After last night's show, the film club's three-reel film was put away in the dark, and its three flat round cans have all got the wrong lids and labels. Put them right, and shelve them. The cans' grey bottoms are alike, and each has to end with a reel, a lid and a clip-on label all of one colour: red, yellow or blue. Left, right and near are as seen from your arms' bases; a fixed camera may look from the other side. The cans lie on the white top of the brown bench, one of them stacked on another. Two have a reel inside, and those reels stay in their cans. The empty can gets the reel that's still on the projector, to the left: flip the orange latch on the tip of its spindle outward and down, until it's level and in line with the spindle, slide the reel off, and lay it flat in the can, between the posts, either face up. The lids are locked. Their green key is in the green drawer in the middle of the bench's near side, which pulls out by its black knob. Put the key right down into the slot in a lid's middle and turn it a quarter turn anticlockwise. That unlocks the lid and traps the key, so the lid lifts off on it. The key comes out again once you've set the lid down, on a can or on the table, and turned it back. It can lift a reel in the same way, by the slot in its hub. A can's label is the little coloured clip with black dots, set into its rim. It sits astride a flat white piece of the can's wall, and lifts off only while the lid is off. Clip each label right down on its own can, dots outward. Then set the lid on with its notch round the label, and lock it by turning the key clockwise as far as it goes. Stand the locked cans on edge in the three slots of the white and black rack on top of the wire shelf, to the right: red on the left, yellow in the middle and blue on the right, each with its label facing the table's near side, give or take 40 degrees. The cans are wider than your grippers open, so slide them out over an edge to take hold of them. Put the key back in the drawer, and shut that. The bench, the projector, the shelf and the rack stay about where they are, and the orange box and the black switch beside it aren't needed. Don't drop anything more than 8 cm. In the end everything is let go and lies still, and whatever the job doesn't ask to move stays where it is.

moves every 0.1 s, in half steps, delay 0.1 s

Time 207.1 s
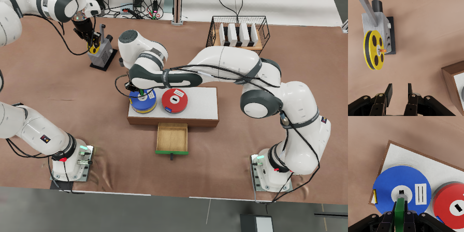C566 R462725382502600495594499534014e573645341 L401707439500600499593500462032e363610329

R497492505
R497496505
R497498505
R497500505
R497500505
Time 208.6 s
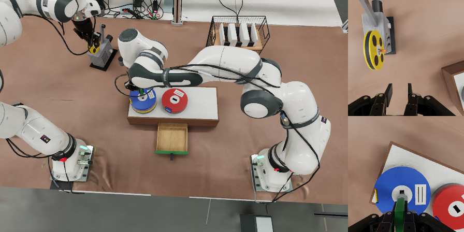C566 R462724383502600496593500536014e573645341 L401707439500600499593500462032e363610329

hold
hold
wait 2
R500506500
R501514498
R501518498
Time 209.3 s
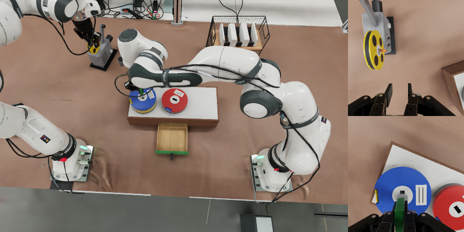C566 R461724383502600496593500536014e573646341 L401707439500600499593500462032e363610329

R501522498
R500520500
R500522500502484501490
R500528500503468502490
R498526499503466502490
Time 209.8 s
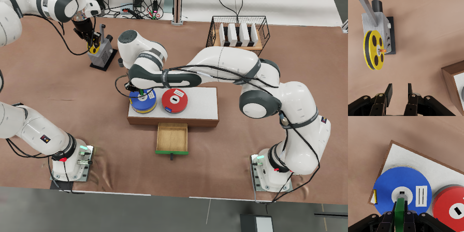C566 R462726383503600496592499540014e572646341 L401707439500600499593500462032e363610329

R498522496502472501490
R501516496502498501490
R499514497502522501490
R499514497502536501490
R499514497501542503490
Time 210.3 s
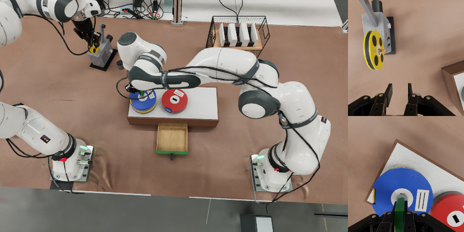C566 R461728383503600496589499546014e572647341 L401707439500600499593500462032e363610329

R499514497501532503490
R502514497501520503490
R502514497501512503490
R501514496501510503490
R501514496501508503490
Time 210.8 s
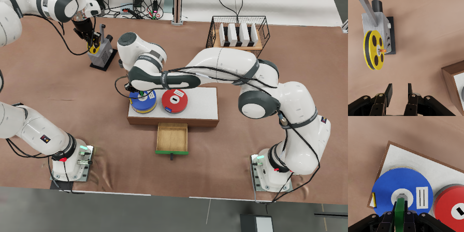C566 R461728383503600496594498534014e572647341 L401707439500600499593500462032e363610329

R501514496501508503490
R501514496501506503490
R501514496501506503490
R502514497498466503490
R502514497498424503490
R501514498498390503490
R501512498499376502490
